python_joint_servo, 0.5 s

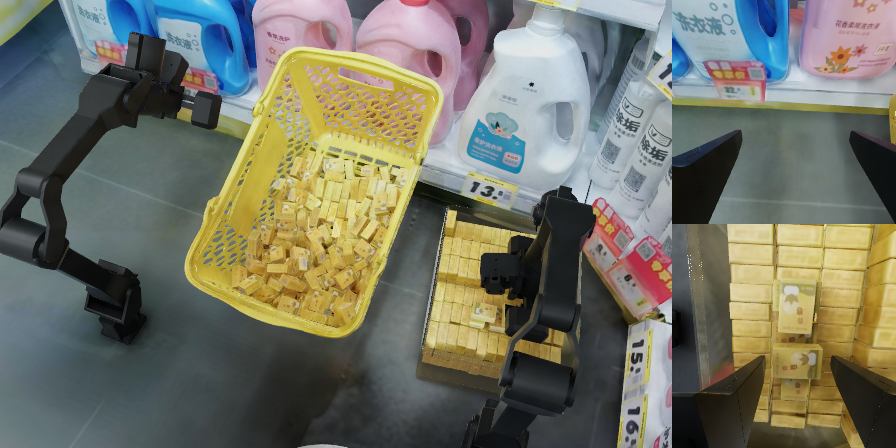R joints 3 82 70 -80 -7 -98, 225 -317 144, -3 12 -99, 98 19 -1, 52. L joints 1 70 73 -44 0 0, 352 357 277, 76 1 -65, 2 -100 0, 86. Camera -406 -253 1064, 58 24 -78, 38 -92 0
right.servo_j([0.054, 1.423, 1.222, -1.400, -0.122, -1.712])
right.gripper.move(0.052)
left.servo_j([0.020, 1.216, 1.275, -0.764, 0.003, 0.003])
left.gripper.move(0.086)

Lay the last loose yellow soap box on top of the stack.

right.servo_j([0.324, 1.291, 1.484, -1.526, -0.007, -0.967])
right.gripper.move(0.053)
